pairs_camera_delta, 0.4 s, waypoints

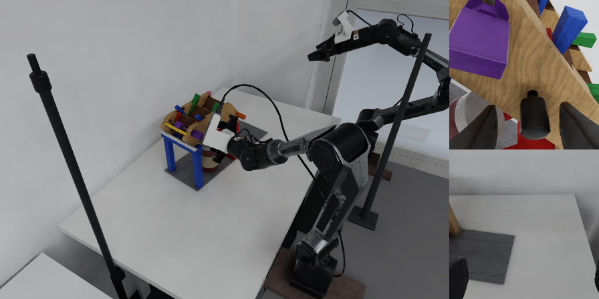R 315 -334 1092, -76 9 64, 50 -54 67, 88. L -33 -53 974, -49 -34 80, 36 -92 -17, 41. Camera 775, 0 -78 -63

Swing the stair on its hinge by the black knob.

R: rotation rx=-0.1 ry=+0.0 rz=+0.0 | L: position x=-2 y=-5 z=+2 rotation rx=+0.5 ry=-0.1 rz=+0.3 grip=+1
